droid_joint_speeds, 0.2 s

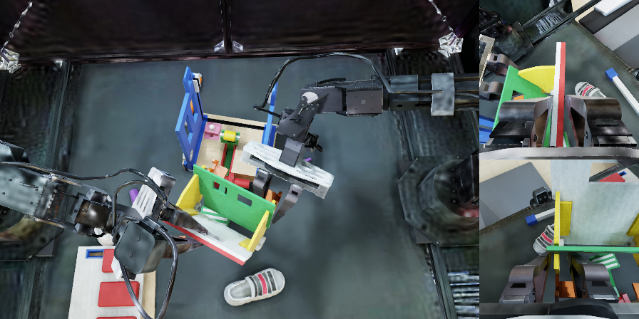R joints -12 0 18 44 66 92, -58 -66 200, -59 29 -75, 49 87 -5, 21. L joints -19 -16 27 17 28 6, -113 49 265, -13 -77 -62, -83 43 -35, 11. Camera -231 -17 837, 39 0 -92, -3 -100 -1

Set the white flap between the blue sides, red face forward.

[-0.03, -0.04, -0.01, -0.03, 0.03, -0.03, 0.42, 0.00, 0.00, 0.00, 0.00, 0.00, 0.00, 1.00]
